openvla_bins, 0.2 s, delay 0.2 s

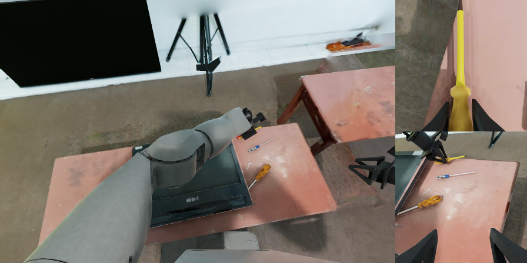R 566 118 697, -58 -23 78, 81 -29 51, 55. L 245 10 986, 30 31 90, 45 79 -42, 23. Base. Camera 898, 0 -47 -88

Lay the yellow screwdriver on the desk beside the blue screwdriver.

128 128 128 128 128 128 156 128 131 129 128 128 128 0 128 128 128
